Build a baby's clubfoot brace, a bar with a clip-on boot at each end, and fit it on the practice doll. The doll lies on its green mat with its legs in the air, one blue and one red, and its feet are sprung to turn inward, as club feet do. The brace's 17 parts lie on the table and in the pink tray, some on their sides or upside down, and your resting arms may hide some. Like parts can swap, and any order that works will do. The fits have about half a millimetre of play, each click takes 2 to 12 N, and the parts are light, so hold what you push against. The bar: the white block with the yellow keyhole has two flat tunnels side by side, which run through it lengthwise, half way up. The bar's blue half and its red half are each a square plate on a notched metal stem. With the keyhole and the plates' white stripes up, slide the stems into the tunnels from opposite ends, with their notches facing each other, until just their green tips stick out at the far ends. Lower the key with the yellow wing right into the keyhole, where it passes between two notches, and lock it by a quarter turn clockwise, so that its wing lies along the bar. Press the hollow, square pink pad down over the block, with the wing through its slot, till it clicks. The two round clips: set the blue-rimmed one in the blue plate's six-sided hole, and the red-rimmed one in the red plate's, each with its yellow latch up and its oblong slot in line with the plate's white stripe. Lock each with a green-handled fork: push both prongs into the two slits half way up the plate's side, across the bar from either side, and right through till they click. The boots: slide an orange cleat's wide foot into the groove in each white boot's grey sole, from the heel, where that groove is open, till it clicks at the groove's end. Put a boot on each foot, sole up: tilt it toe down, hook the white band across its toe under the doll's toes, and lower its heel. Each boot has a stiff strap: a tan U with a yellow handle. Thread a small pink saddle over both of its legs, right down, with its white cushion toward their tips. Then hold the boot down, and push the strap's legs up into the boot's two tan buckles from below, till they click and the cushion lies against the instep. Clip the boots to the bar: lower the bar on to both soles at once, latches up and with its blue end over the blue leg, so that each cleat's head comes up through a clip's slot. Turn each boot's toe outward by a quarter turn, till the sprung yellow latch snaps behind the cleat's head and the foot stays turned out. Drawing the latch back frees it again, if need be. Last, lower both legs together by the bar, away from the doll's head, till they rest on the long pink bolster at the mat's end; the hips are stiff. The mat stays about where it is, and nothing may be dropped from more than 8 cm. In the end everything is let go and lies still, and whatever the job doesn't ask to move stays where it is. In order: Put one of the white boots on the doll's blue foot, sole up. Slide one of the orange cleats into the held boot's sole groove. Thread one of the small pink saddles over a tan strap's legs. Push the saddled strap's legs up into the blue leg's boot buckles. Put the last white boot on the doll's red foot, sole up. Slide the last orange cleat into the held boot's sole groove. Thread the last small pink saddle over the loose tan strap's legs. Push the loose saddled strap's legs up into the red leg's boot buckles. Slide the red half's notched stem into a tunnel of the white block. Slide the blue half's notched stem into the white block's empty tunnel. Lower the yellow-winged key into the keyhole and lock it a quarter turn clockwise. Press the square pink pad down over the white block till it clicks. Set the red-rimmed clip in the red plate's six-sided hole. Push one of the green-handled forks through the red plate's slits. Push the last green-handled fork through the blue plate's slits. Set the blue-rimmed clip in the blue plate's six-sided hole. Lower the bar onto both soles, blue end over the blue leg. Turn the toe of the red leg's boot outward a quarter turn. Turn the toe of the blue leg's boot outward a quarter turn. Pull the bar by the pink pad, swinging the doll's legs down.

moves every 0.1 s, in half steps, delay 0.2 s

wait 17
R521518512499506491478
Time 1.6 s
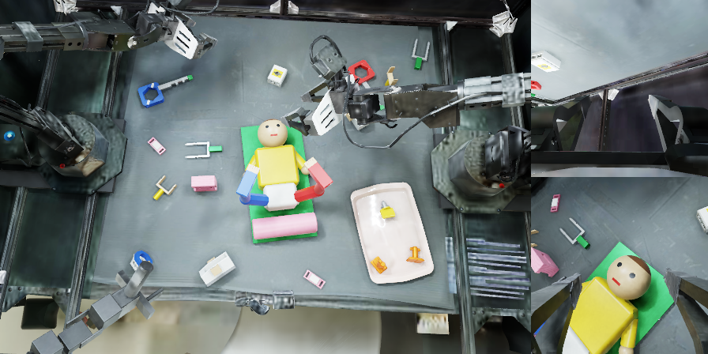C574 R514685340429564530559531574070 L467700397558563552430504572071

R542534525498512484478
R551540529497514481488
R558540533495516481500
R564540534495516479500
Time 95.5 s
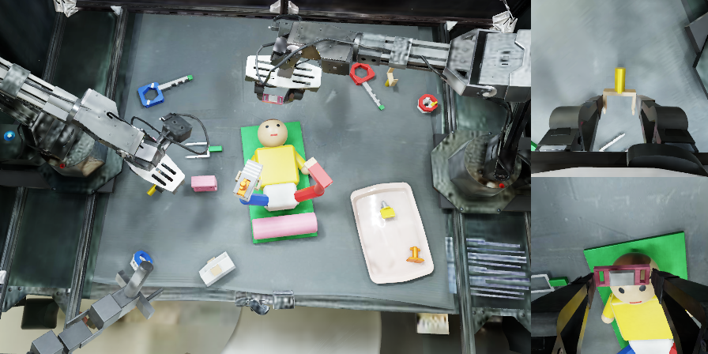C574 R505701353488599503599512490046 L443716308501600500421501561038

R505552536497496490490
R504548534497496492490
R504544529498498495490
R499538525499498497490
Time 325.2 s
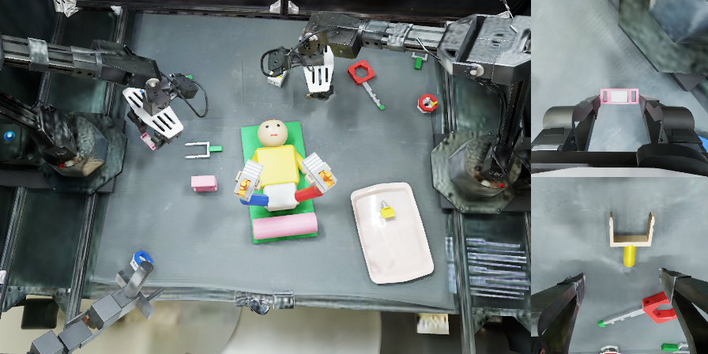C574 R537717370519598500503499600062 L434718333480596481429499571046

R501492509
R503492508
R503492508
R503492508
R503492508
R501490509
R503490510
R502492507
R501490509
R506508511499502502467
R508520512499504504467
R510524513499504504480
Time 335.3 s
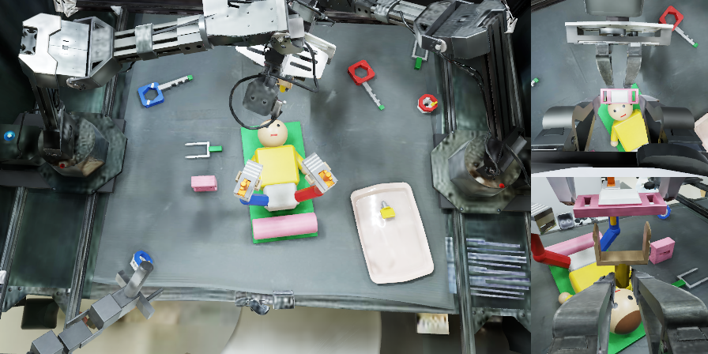C574 R511683349462518409408502539011 L511668350508597524593502463046

R498486499 L500488496
R498486499 L498490495
R496486499 L500488496
R498486499 L500488496
R498486499 L500488496
R498486499 L500488496
R498488499 L500488496
R498486499 L500488496
R496486499 L499488497
R497486497 L499488497
R498486499 L499488497
R498486499 L496488494
R498486499 L495490492500502496490
R498486499 L491492490
R496486499 L490488487500504494490
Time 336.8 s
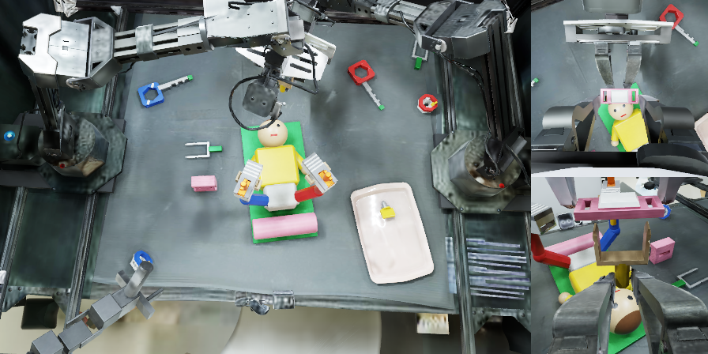C574 R511683349462518409408502539011 L511668350508597523592502462046

R498486499 L492486493
R498486499 L496484494
R498486499 L497486497
R496486499 L497486497
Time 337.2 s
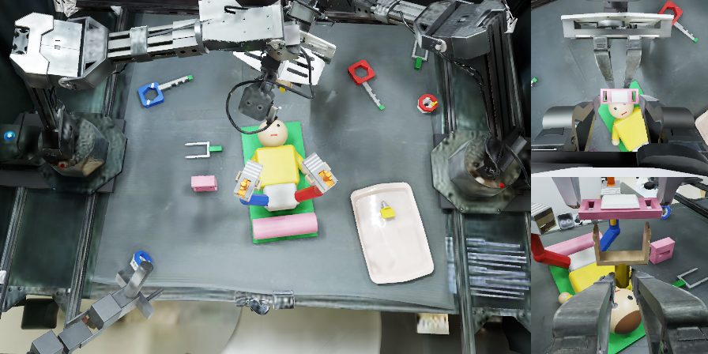C574 R511683349462518409408502539011 L510669348509597523592501460046

R498486499 L497486497
R498486499 L496486499
R498486499 L497486497
R498486499 L497486497
R498488499 L496484499
R496488499 L496486499
R498490499 L496484499
R499492497 L496486499
R498494499 L496484499
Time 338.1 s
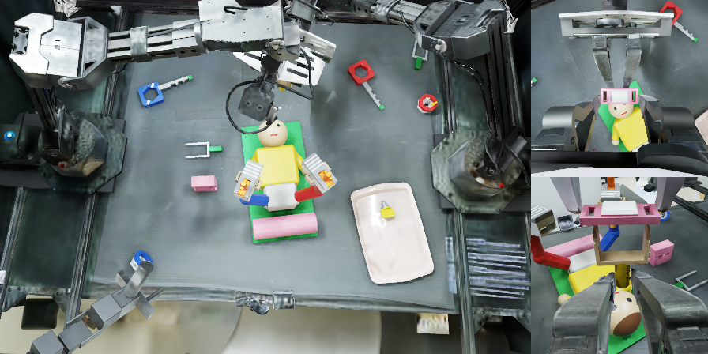C574 R510682349462517409408501539011 L510669348509597523592501460046

R499496497 L497486497
R499496497 L495484496
R499496497 L496484499
R499494497 L496484499
R500494496 L497486497
R499496497 L496486499
R499496497 L496486499
L497486497
R501496498 L497484497
L496486499
R499496497 L497484497
L498488499500500500490
R499496497 L498494499499500502490
L498494499
R499496497 L502496501
L503492499
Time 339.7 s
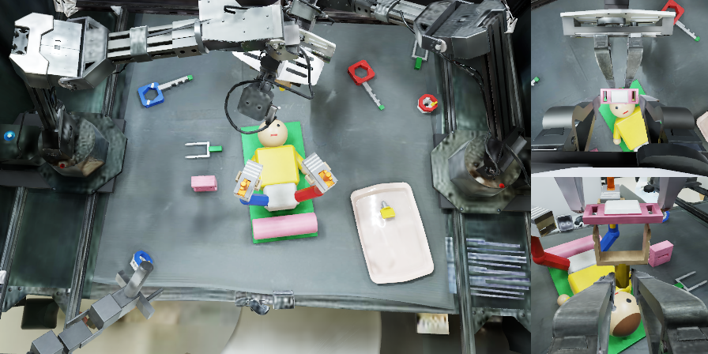C574 R510682349462517409408501539011 L510669348508597523592502460046

L502494501
L502494501
L502492501
L502494501
L502494501
L502494501
L502494501
L501494503
L501492503
L502494501
L502494501
L502496501
L502498501
L502502501
L500504500
L500506500
L500506500
L497504501
